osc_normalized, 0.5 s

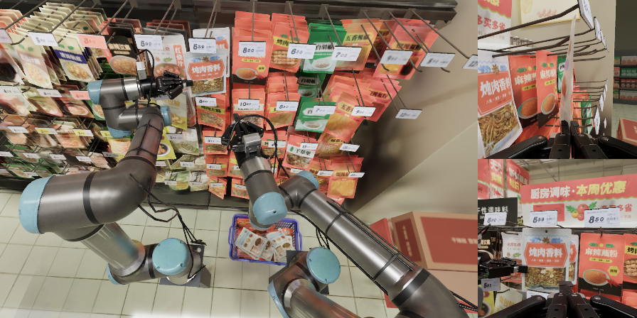R 343 63 1414, 95 31 -5, 31 -95 0, 0. L 549 244 1365, 37 -92 -12, -93 -37 -4, 4. Camera -129 43 1941, 53 1 -85, 5 -100 2

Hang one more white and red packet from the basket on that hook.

[0.000, 0.000, 0.000, 0.000, 0.000, 0.000, 1.00, 0.025, 0.008, -0.006, 0.024, 0.012, 0.000, 1.00]
